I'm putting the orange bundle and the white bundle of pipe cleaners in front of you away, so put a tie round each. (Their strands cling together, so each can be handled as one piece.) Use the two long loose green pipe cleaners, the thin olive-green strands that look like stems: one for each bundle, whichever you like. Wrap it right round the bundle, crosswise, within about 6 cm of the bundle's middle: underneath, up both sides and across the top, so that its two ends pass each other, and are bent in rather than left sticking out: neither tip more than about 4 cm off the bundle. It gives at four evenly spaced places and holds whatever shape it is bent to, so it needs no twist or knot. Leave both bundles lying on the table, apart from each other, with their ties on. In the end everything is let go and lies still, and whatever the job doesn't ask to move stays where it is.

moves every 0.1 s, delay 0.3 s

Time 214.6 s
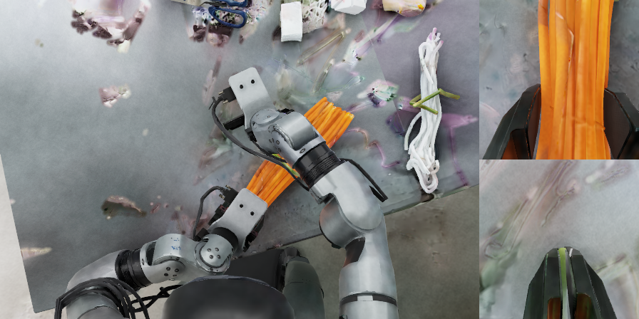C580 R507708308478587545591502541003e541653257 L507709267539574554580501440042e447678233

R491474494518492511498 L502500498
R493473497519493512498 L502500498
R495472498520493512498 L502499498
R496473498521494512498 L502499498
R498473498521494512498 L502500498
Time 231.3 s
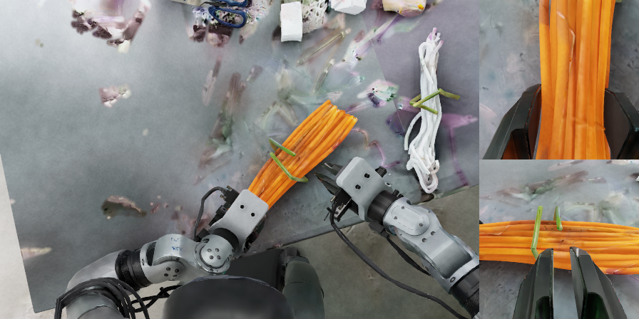C580 R536685277434553553564502577011e583635219 L507709267540574553579501439042e447678233

R507498497496503496500
R507498497496503496500
R508498497496502496500
R507497498497502497500
R505499499498502498500
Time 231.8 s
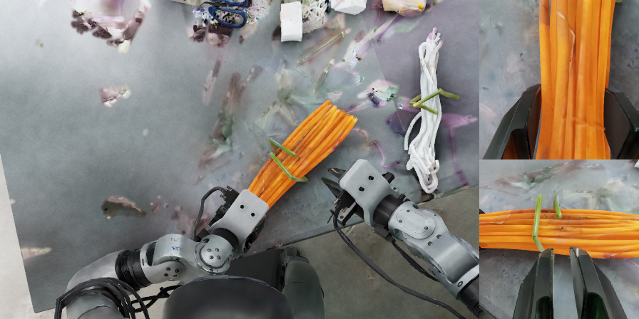C580 R539684275439560551566503575011e583629219 L507709267540574553579501439042e447678233

R503500500
R502500501
R503500502
R503501502
R503500502
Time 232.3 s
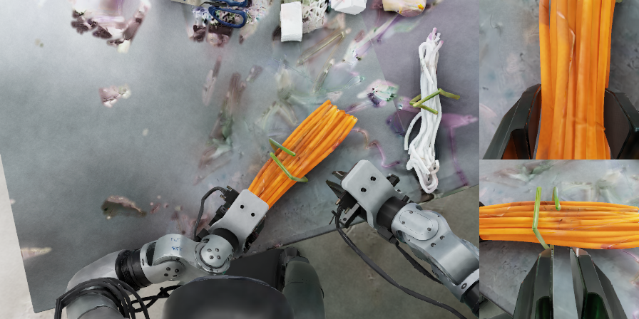C580 R540683273441563550566502575011e582626218 L507709267540574553579501439042e447678233

R503500502
R502500502
hold
hold
hold
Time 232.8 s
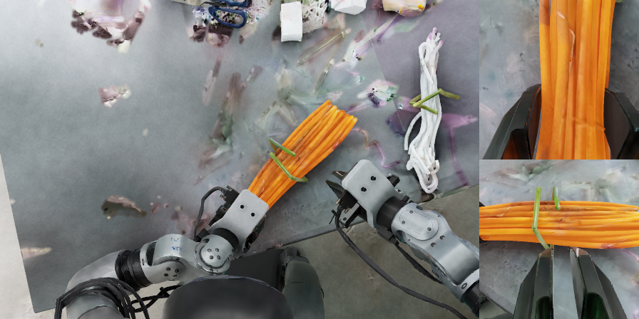C580 R540683273441564550567503574011e582626218 L507709267540574553579501439042e447678233

hold
hold
L501499500499500499531
L501499500499500499531
L501499500499500499526
L505492504502499496507
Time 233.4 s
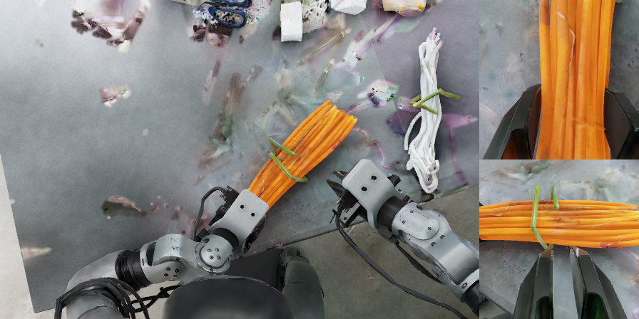C580 R541683274442564550567503574011e582626218 L507709267540574553579501439044e447678233

L504492504502499496500
L504493504502500497500
L502496503
L496484499
L491472495
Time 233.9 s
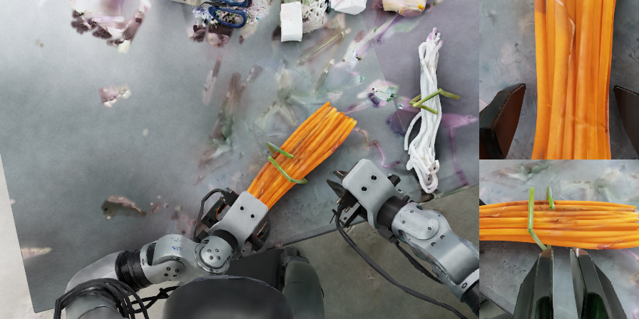C580 R541683274442564550567503574011e582626218 L507710265540576551579500438071e447678233

L480459492
L471454492
L478468494
L492484496
L501496498
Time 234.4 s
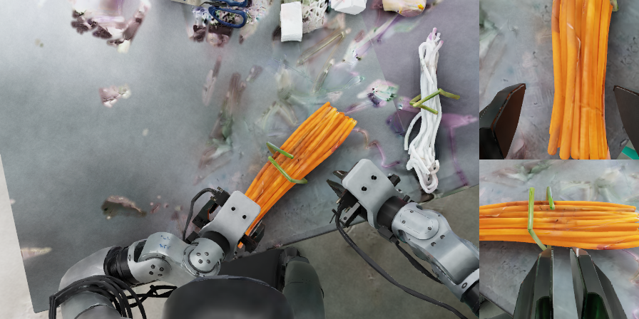C580 R541683274442564550567503574011e582626219 L502700265540575553579501439071e444676235

hold
hold
hold
R500500500500500500540
R500500499500500500540
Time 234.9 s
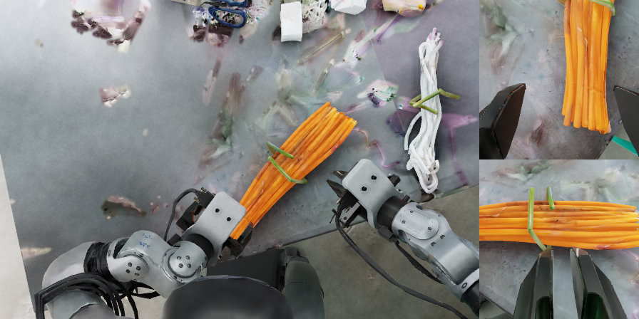C580 R541683274442564550567503574011e582626218 L499694264541575552578500438071e440672237

R500500499500500500540
R500500500500500500527
R500500500500500500515
R500501500500500500505
R500500499
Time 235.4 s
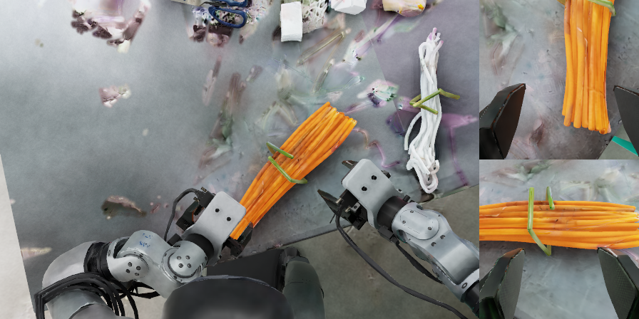C580 R541683274442564550567503574065e582626218 L499694264541575552578500438071e440672237

hold
hold
hold
hold
hold
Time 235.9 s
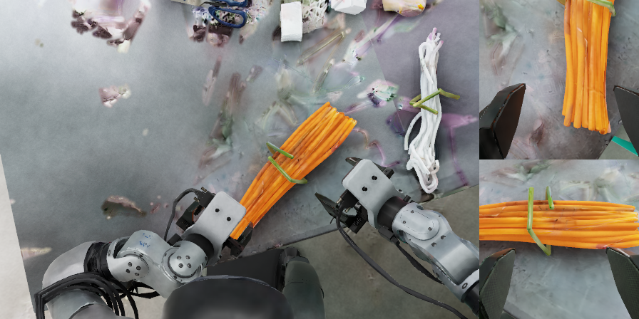C580 R541683274442564551567503574069e582626218 L499694264541575552578500438071e440672237

hold
hold
hold
hold
hold
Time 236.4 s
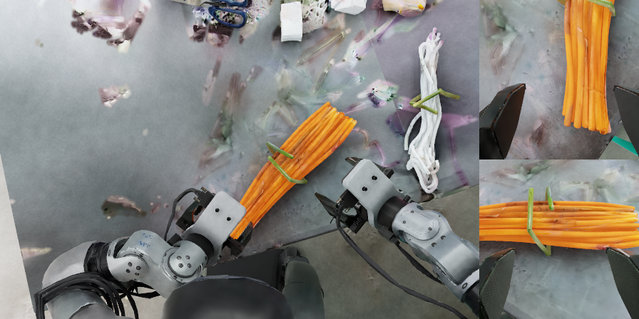C580 R541683274442564551567503574069e582626218 L499694264541575552578500438071e440672237

hold
hold
hold
hold
hold
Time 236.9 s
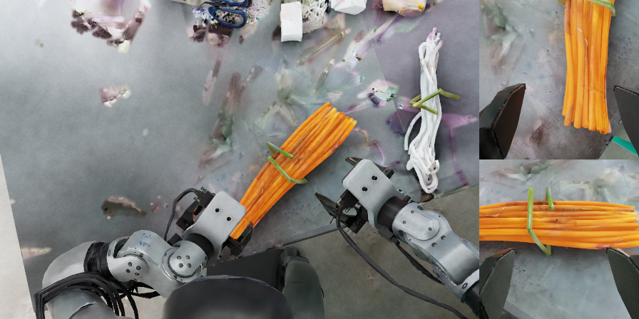C580 R541683274442564551567503574069e582626218 L499694264541575552579500438071e440672237

hold
hold
hold
hold
hold
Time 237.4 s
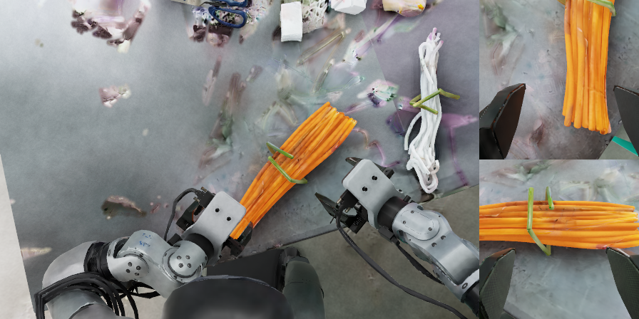C580 R541683274442564551567503574069e582626218 L499694264541575552579500438071e440672237

done
